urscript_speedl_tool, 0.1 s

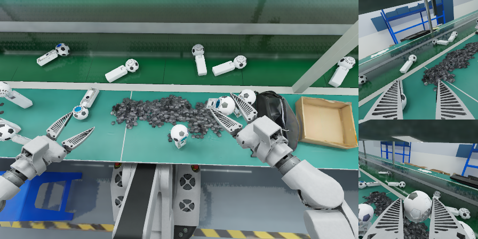R 130 536 279, -52 26 82, 82 -13 56, 73. L -398 635 259, 39 38 84, 80 30 -51, 89. Camera 766, -3 92 39, 100 3 0

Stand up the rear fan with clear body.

speedl(in_tool([-0.142, 0.121, -0.075, -0.30, -1.17, 0.46]), a=5) # right
rq_move(187) # right
speedl(in_tool([-0.131, -0.172, 0.055, 0.71, -0.67, -1.03]), a=5) # left
rq_move(60) # left
